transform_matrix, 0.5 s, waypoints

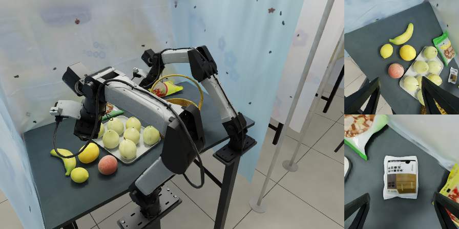R 556 -139 99, 42 27 -87, 54 -84 0, 97. L 231 299 260, 52 15 -84, 73 -58 35, 65. Camera -384 459 719, 62 -53 -58, -65 -76 -1
right matrix: 0.729 0.537 0.424 0.556 0.467 -0.843 0.266 -0.139 0.501 0.004 -0.866 0.099; gripper: 0.097
left matrix: 0.438 0.732 0.521 0.231 0.797 -0.585 0.152 0.299 0.416 0.348 -0.840 0.260; gripper: 0.065

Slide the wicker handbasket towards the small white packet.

right matrix: 0.733 0.542 0.411 0.550 0.474 -0.841 0.263 -0.142 0.488 0.002 -0.873 0.104; gripper: 0.098
left matrix: 0.438 0.733 0.520 0.231 0.797 -0.584 0.153 0.299 0.416 0.347 -0.841 0.260; gripper: 0.064
